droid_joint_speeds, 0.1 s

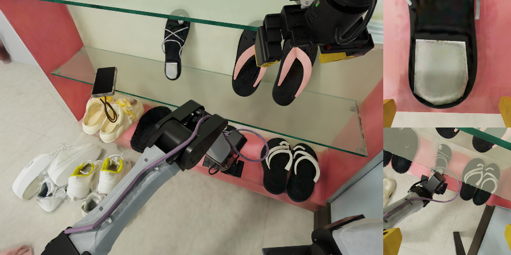R joints 15 78 98 -84 8 14, 273 -180 680, 44 -3 -90, -1 -100 3, 94. L joints -45 166 97 1 -10 -21, 380 -114 140, 39 -14 -91, -38 -92 -2, 93. Camera -46 13 887, 65 -1 -76, -5 -100 -3

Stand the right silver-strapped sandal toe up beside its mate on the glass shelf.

[0.00, 0.00, 0.00, 0.00, 0.00, 0.00, 0.00, 0.09, 0.32, 0.64, -0.26, 0.01, 0.03, 0.00]
